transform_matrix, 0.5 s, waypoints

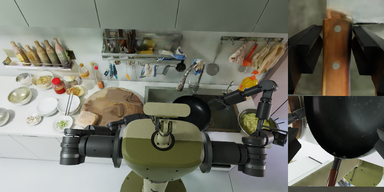R 419 -368 415, 7 66 -75, -5 -75 -66, 78. L 497 -10 79, 32 -21 -92, 8 -97 24, 32. Camera -300 51 1392, 63 4 -78, 6 -100 -1
right matrix: 0.996 -0.051 0.072 0.419 -0.086 -0.748 0.658 -0.368 0.021 -0.662 -0.749 0.415; gripper: 0.078
left matrix: 0.944 0.080 0.321 0.497 0.152 -0.967 -0.206 -0.010 0.293 0.243 -0.925 0.079; gripper: 0.032

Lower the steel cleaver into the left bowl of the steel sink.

right matrix: 0.996 -0.051 0.072 0.419 -0.086 -0.748 0.658 -0.368 0.021 -0.662 -0.750 0.415
left matrix: 0.943 0.077 0.322 0.499 0.150 -0.967 -0.208 -0.014 0.296 0.245 -0.923 0.067; gripper: 0.000
